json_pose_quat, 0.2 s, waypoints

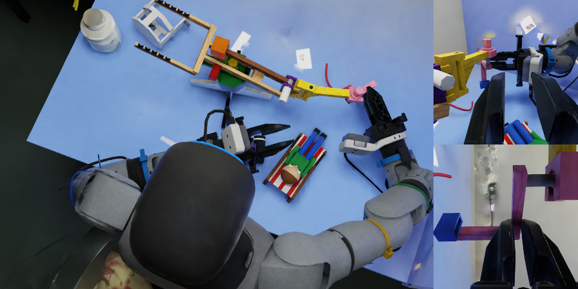R 367 -193 124, 76 65 3, 0 -4 100, 7. L 222 -71 163, 56 -81 17, -82 -57 0, 22. Camera -14 -32 1008, 20 8 -98, 36 -93 0
{"right": {"position": [0.367, -0.193, 0.124], "rotation": [0.290, 0.301, 0.627, 0.657], "gripper": 0.007}, "left": {"position": [0.222, -0.071, 0.163], "rotation": [0.353, 0.571, -0.300, 0.678], "gripper": 0.022}}

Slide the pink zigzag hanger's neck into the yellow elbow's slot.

{"right": {"position": [0.366, -0.193, 0.124], "rotation": [0.293, 0.302, 0.626, 0.656], "gripper": 0.000}, "left": {"rotation": [0.353, 0.570, -0.299, 0.679]}}
